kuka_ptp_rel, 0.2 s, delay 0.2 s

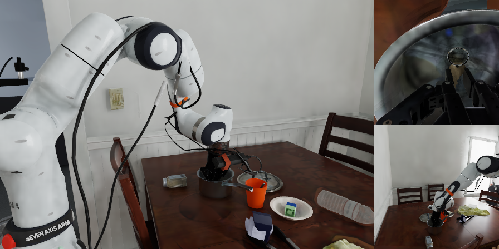R joints -27 41 23 -112 -7 152 -71, 621 -21 31, 4 15 -99, -93 38 2, 20. Camera -125 -592 527, 70 67 -24, 69 -73 -3

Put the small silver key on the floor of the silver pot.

PTP_REL {A1 0.22, A2 -0.09, A3 -0.21, A4 -0.07, A5 -0.28, A6 0.12, A7 0.14}
GRIP(33.6)
